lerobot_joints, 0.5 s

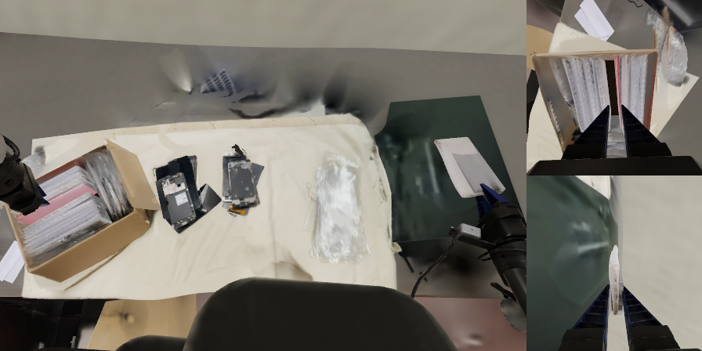R joints 10 -53 1 -73 9 -25 -120, 411 -518 106, 93 14 -34, 34 3 94, 23. L joints -35 84 -42 -70 87 74 -31, 317 561 110, -8 13 -99, 82 57 1, 24. Camera 146 8 871, 33 2 -94, 6 -100 0
{"right_j1.pos": 10.3, "right_j2.pos": -53.5, "right_j3.pos": 1.5, "right_j4.pos": -73.1, "right_j5.pos": 9.3, "right_j6.pos": -24.8, "right_j7.pos": -119.7, "right_grip.pos": 23, "left_j1.pos": -34.8, "left_j2.pos": 84.5, "left_j3.pos": -42.5, "left_j4.pos": -69.8, "left_j5.pos": 87.5, "left_j6.pos": 73.7, "left_j7.pos": -30.5, "left_grip.pos": 23}

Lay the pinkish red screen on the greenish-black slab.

{"right_j1.pos": 7.4, "right_j2.pos": -52.4, "right_j3.pos": 2.4, "right_j4.pos": -67.7, "right_j5.pos": 9.8, "right_j6.pos": -27.8, "right_j7.pos": -120.4, "right_grip.pos": 0, "left_j1.pos": -34.4, "left_j2.pos": 82.0, "left_j3.pos": -43.3, "left_j4.pos": -67.8, "left_j5.pos": 86.2, "left_j6.pos": 71.9, "left_j7.pos": -30.2, "left_grip.pos": 22}
